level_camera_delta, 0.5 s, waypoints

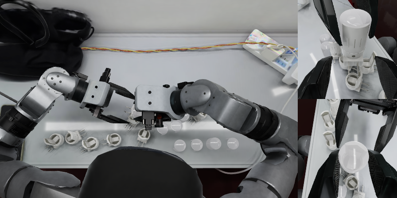R -23 553 93, -75 66 -2, -2 2 100, 31. L -45 578 99, 87 41 -27, -31 1 -95, 53. Camera 707, 0 98 21, 100 0 0

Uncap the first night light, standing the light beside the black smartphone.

R500501499500500500485 L526514490500501501464
